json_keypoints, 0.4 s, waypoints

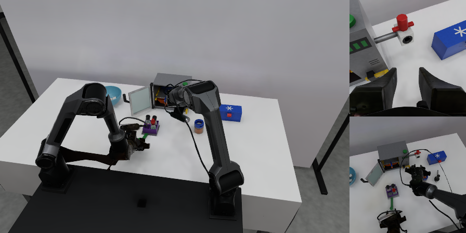R 475 -138 141, 74 -27 -62, -39 -92 -6, 29. L 266 82 52, 81 2 -58, -2 100 1, 42. Camera -498 -229 888, 75 13 -65, 18 -98 0
{"right": {"points": [386.8, -105.5, 215.3, 484.9, -115.4, 142.5, 465.5, -160.7, 139.4]}, "left": {"points": [168.4, 78.9, 121.8, 265.6, 112.6, 52.7, 266.7, 50.6, 51.9]}}

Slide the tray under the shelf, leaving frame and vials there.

{"right": {"points": [386.7, -105.2, 215.0, 484.7, -115.4, 142.4, 465.6, -160.2, 139.2]}, "left": {"points": [187.3, 78.2, 93.4, 284.9, 111.6, 24.4, 286.2, 48.8, 24.5]}}
